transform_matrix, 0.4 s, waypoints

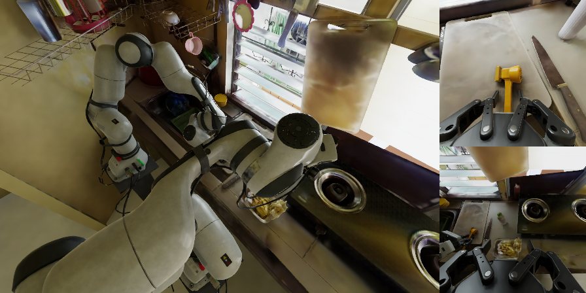R 349 -384 543, 48 0 -88, 0 -100 0, 89. L 387 -22 163, 47 -17 -86, -33 -94 1, 52. Camera -60 -446 1089, 42 43 -80, 72 -70 0
right matrix: 0.877 0.001 0.480 0.349 0.001 -1.000 0.000 -0.384 0.480 0.001 -0.877 0.543; gripper: 0.089
left matrix: 0.815 -0.332 0.475 0.387 -0.283 -0.943 -0.173 -0.022 0.505 0.006 -0.863 0.163; gripper: 0.052

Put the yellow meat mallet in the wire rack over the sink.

left matrix: 0.813 -0.336 0.475 0.386 -0.291 -0.942 -0.170 -0.019 0.505 0.000 -0.863 0.167
